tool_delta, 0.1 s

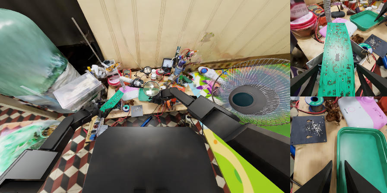R 37 609 313, -67 74 11, 4 -12 99, 26. L -285 565 244, 48 57 67, 81 1 -59, 84. Base. Camera 646, 0 87 50, 100 0 0

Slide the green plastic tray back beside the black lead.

R494501503498497501500 L500500500500500500502 B500500500
